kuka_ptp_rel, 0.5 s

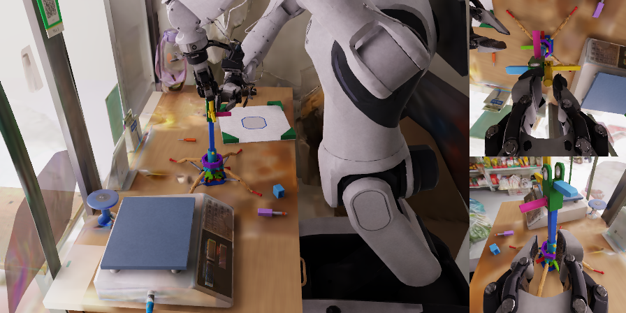R joints 1 -30 -39 -97 -40 -25 -43, 365 -101 216, 18 98 -9, 98 -18 0, 26. L joints -51 -101 60 -75 72 -41 59, 386 -1 310, -24 -7 -97, -28 96 0, 12. Camera 245 1013 825, 6 -81 -58, -100 -7 0

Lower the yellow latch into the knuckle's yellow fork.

R: GRIP(27.3)
L: PTP_REL {A1 -1.93, A2 7.18, A3 -0.78, A4 -8.64, A5 -3.55, A6 7.37, A7 -7.84}
L: GRIP(0.0)
